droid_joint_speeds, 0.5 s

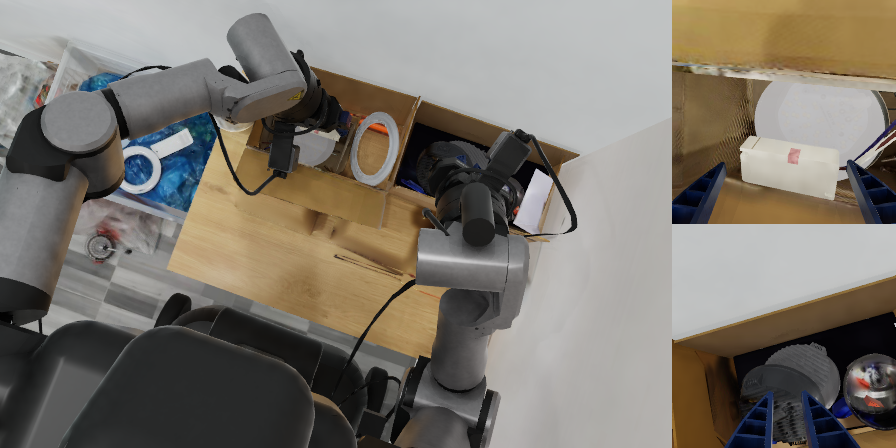R joints -22 -17 0 -128 -13 106 -59, 429 -223 228, 56 0 -83, -23 -96 -15, 19. L joints -73 27 -75 -54 -92 -61 46, 444 25 80, -1 -23 -97, -8 97 -23, 83. Camera 215 -76 1199, 7 1 -100, 33 -94 1

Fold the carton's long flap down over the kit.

[0.00, 0.00, 0.00, 0.00, 0.00, 0.00, 0.00, 0.80, -0.01, 0.58, 0.15, -0.88, 0.31, -0.16, -0.85, 0.20]
